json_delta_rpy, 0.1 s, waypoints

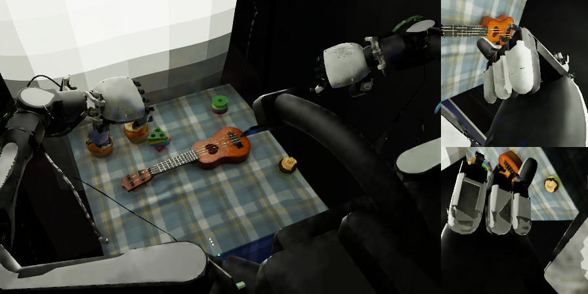R 414 -367 153, 1 0 -100, -45 -90 -1, 58, tips 40 116 72, 44 36 86, 26 79 3, 39 82 -12, 57 74 -22. L 484 151 163, 4 -6 -100, 19 -98 7, 52, tips 22 -111 82, 23 -38 89, 19 -76 14, 35 -75 4, 52 -75 -7. Camera -245 248 857, 62 -29 -73, -42 -91 0

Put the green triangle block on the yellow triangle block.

{"right": {"position": {"x": 0.2, "y": -0.4, "z": 0.3}, "rotation": {"roll": -0.1, "pitch": 0.0, "yaw": 0.2}, "grip": 0.65, "thumb": {"thumb_x": 0.1, "thumb_y": -0.5, "thumb_z": 0.0}, "index": {"index_x": 0.2, "index_y": 1.4, "index_z": -0.3}}, "left": {"position": {"x": -4.2, "y": 7.2, "z": 3.0}, "rotation": {"roll": -0.3, "pitch": 0.5, "yaw": 1.0}, "grip": 0.62, "thumb": {"thumb_x": 0.0, "thumb_y": 0.2, "thumb_z": 0.0}, "index": {"index_x": 0.0, "index_y": -0.2, "index_z": 0.0}}}
